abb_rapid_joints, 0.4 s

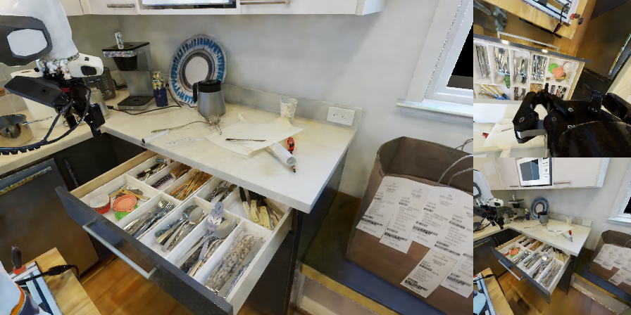R joints 15 -39 8 -142 14 109 -2, 331 190 233, 5 18 -98, -31 94 15, 84. Camera 137 -554 536, 63 57 -53, 66 -75 -2
MoveAbsJ [14.9,-39.4,7.8,-141.8,14.3,109.3,-1.6], vmax, fine, tool0;
g_MoveTo 83.9;

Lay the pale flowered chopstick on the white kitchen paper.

MoveAbsJ [13.5,-25.4,8.3,-148.3,11.5,135.9,-7.4], vmax, fine, tool0;
g_MoveTo 58.7;
